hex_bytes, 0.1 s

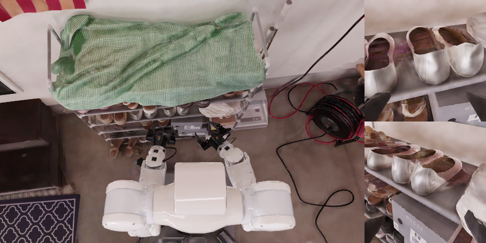R 118 1431 441, -56 42 71, 76 -9 65, 87. L -84 1446 457, 15 44 88, 99 0 -17, 86. Camera 1362, 1 95 32, 100 -1 0

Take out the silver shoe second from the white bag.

80B8098077F781365B0007FC82E8A385E7997E30E6
